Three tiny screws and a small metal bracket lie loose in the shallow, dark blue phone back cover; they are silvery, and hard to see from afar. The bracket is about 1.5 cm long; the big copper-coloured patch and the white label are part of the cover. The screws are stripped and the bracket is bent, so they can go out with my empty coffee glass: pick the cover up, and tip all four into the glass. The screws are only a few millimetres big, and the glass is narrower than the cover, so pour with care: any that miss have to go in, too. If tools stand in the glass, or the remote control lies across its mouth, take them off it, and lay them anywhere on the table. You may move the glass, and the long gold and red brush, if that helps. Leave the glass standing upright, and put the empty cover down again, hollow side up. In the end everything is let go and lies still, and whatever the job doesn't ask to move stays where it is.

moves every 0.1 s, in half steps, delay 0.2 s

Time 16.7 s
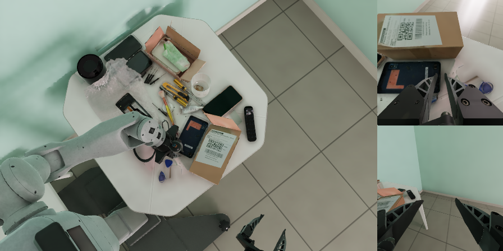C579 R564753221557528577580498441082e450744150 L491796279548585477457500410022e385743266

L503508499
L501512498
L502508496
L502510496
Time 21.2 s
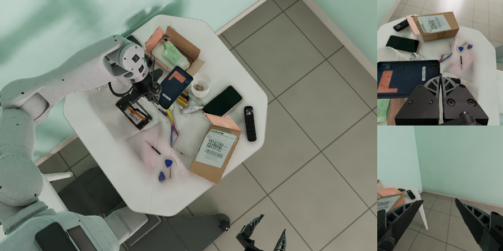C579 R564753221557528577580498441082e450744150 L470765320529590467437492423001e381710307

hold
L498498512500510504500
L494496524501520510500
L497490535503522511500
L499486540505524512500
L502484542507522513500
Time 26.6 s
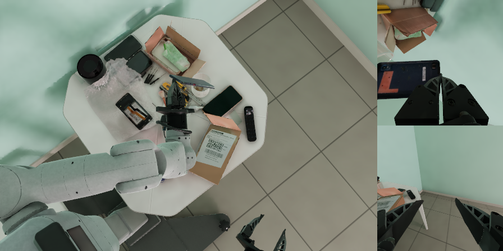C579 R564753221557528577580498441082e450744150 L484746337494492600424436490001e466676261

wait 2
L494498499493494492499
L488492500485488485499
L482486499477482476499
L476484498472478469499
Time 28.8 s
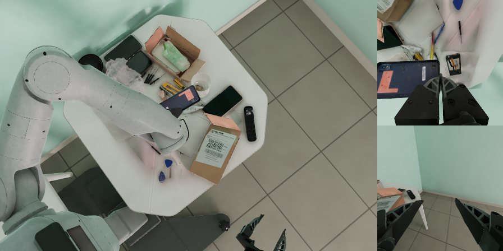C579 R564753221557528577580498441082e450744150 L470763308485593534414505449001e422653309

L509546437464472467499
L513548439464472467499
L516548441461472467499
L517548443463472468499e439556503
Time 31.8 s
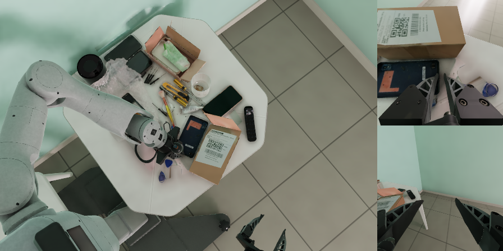C579 R564753221557528577580498441082e450744150 L491797278547585477456500410018e398694315

L504434568
L503434595
L503448620
L505462625e477486501
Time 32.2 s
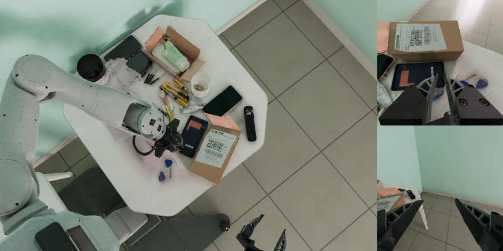C579 R564753221557528577580498441082e450744150 L491785288547585475455499411018e394688317

L504476627e488496500
L501484624
L498492599
L503494574
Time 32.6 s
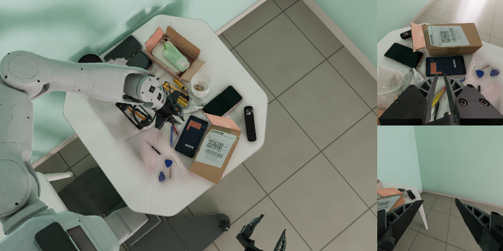C579 R564753221557528577580498441082e450744150 L491780313547585476455499411018e391685317

L501500535
L500502513
hold
hold
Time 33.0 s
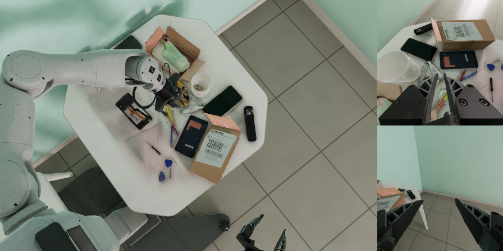C579 R564753221557528577580498441082e450744150 L491779322548585477456500410018e393684317

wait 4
L502486508503500506500
L505474516507498513500
L516462538510496519500
L520462554512496525500
L531466574515496526500
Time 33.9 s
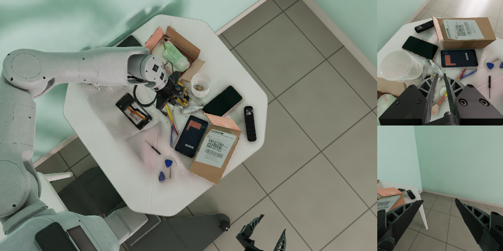C579 R564753221557528577580498441082e450744150 L491776326539590480457499410018e398682317

L533474582518494530500
L531484574516494529500
L530490562513496526500
L519498545509496516500
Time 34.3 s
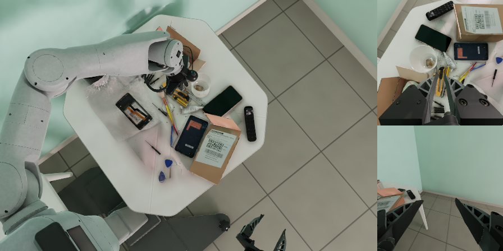C579 R564753221557528577580498441082e450744150 L495771341519598491461499408018e414679315

L514498528508498511500e552516476
L502504513503500506500
L505504498
L499504497
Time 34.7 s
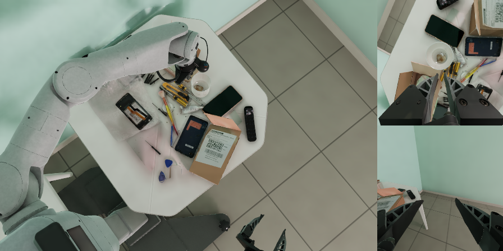C579 R564753221557528577580498441082e450744150 L498770348510599497462501407018e427680311

hold
hold
hold
hold
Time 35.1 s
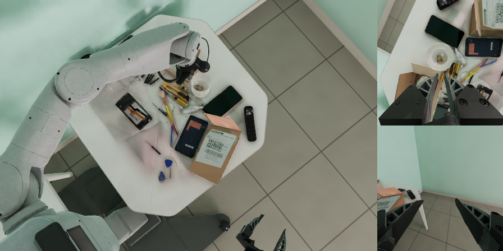C579 R564753221557528577580498441082e450744150 L498771348510599497462501407018e427680310

hold
hold
hold
hold
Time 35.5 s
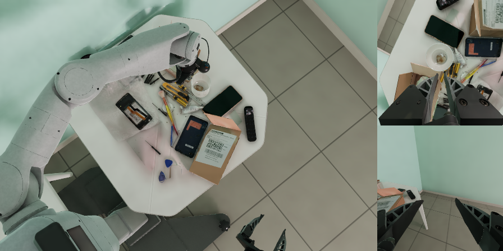C579 R564753221557528577580498441082e450744150 L498771348510599496462501407018e427680310

hold
hold
hold
hold
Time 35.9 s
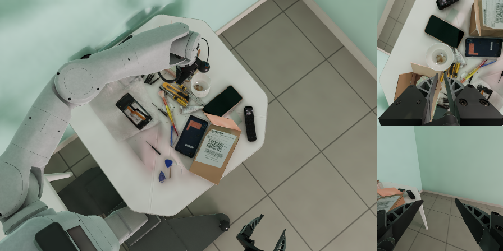C579 R564753221557528577580498441082e450744150 L498771348510599497462501407018e427680310

hold
hold
hold
hold
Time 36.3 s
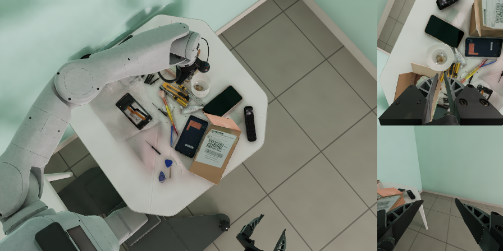C579 R564753221557528577580498441082e450744150 L498771348510599497462501407018e427680310

done
